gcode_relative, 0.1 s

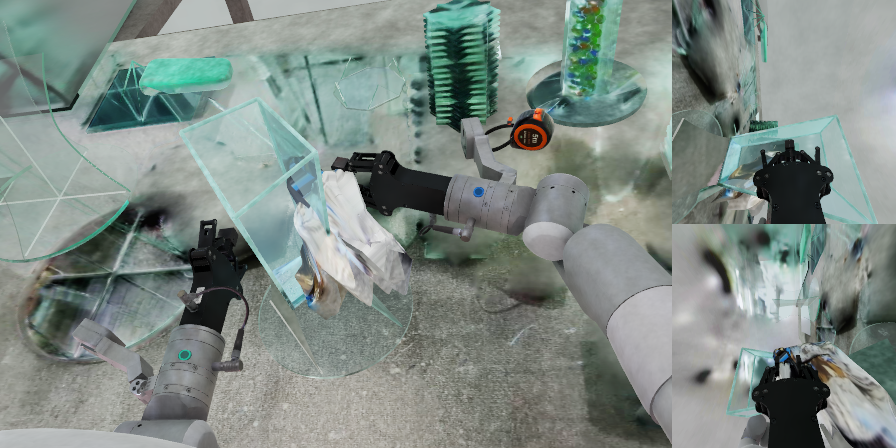R 535 -18 212, 24 97 7, 0 7 -100, 30. L 421 109 223, 100 6 3, -4 9 100, 0. Camera 0 -204 704, 65 27 -71, 18 -96 -20

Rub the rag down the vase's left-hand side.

T1 G91 G1 X-0.5 Y0.4 Z0.6 A0.0 B0.0 C0.0 S0.0
T2 G91 G1 X0.4 Y-0.1 Z-0.7
